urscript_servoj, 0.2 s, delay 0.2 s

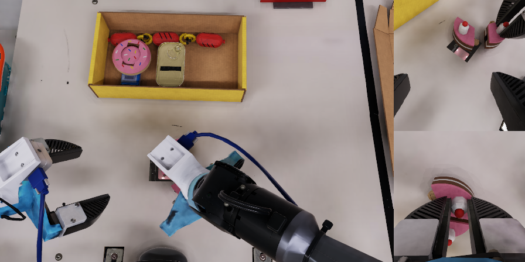R joints 55 91 -58 -2 50 11, 188 -22 205, 14 15 -98, -71 70 1, 20. L joints 16 64 -27 -55 63 97, 206 162 249, 31 -68 -67, -81 -56 19, 95. Camera 122 -29 834, 27 1 -96, 0 -100 -1
servoj([0.9633, 1.5945, -1.0106, -0.0316, 0.8665, 0.2004]) # right
rq_move(203) # right
servoj([0.2760, 1.1256, -0.4707, -0.9682, 1.1001, 1.6868]) # left
rq_move(4) # left

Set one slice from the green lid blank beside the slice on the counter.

servoj([0.9637, 1.6430, -1.0371, -0.0303, 0.8675, 0.2155]) # right
rq_move(255) # right
rq_move(0) # left
